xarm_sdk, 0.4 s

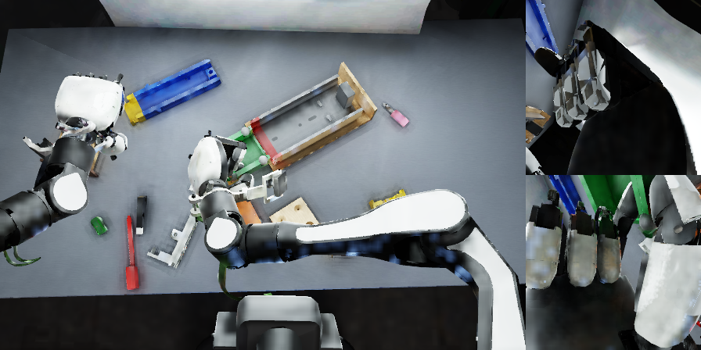R 410 65 46, 9 -15 -98, -85 -52 0, 9, tips 39 88 66, 40 55 72, 25 72 4, 39 72 -9, 55 69 -26. L 482 290 128, 19 -46 -87, 97 -1 22, 33, tips 30 -99 70, 31 -43 70, 17 -69 6, 32 -69 -7, 46 -70 -20. Camera 155 8 867, 29 2 -96, 0 -100 -2
right.set_servo_cartesian([410.2, 64.7, 45.7, 179.9, -10.4, -58.7])
right.set_gripper_position(80)
right.move_thumb(38.8, 88.4, 66.2)
right.move_index(40.0, 54.5, 72.4)
right.move_middle(25.0, 72.3, 4.1)
right.move_ring(39.5, 72.3, -8.6)
right.move_little(54.5, 68.8, -25.6)
left.set_servo_cartesian([481.8, 289.6, 127.8, 165.6, 26.5, 82.7])
left.set_gripper_position(287)
left.move_thumb(29.5, -98.6, 69.9)
left.move_index(31.2, -42.5, 70.2)
left.move_middle(17.5, -68.8, 5.9)
left.move_ring(31.6, -69.0, -7.4)
left.move_little(45.9, -69.7, -20.4)

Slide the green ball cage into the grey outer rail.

right.set_servo_cartesian([416.6, 52.6, 45.8, 180.1, -10.4, -58.8])
right.set_gripper_position(0)
right.move_thumb(38.8, 88.5, 66.2)
left.set_servo_cartesian([481.7, 289.6, 127.7, 165.6, 26.5, 82.7])
left.set_gripper_position(343)
left.move_thumb(29.6, -98.1, 69.8)
left.move_index(31.2, -43.3, 69.9)
